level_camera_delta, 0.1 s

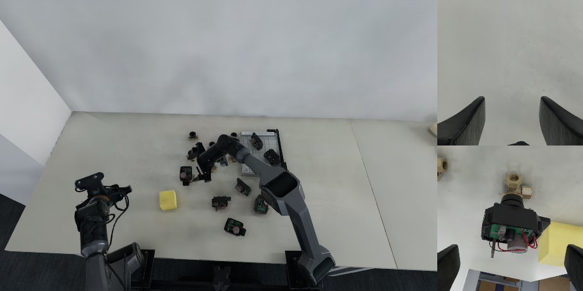R -104 867 446, -63 78 -4, 24 14 -96, 89. L -376 766 306, -26 77 59, 92 0 40, 45. Camera 937, 0 84 54, 100 0 0

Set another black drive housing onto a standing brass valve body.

R516500496515479492499 L500500500500500500501
